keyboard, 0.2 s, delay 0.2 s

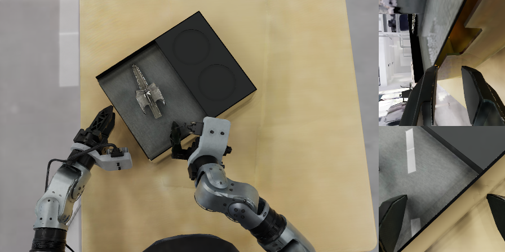R 10 801 145, -18 63 75, 93 37 -9, 78. L -164 809 179, 38 33 86, -4 94 -34, 23. Camera 859, 0 98 19, 100 0 0

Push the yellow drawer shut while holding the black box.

L> f2
